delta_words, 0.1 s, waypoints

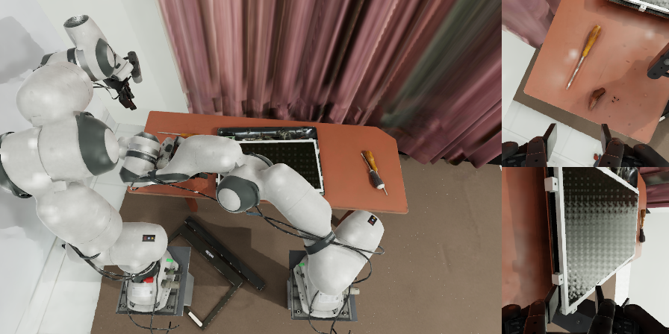R -158 1078 537, 84 54 -3, 54 -84 0, 46. L -436 883 741, 10 99 3, 30 0 -95, 54. Camera 1171, 1 88 47, 100 -2 0

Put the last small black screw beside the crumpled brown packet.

R left 5 up 13 near 12 tipaway 1 ccw 1 tipright 1 open 1 L right 1 tipaway 0 open 1
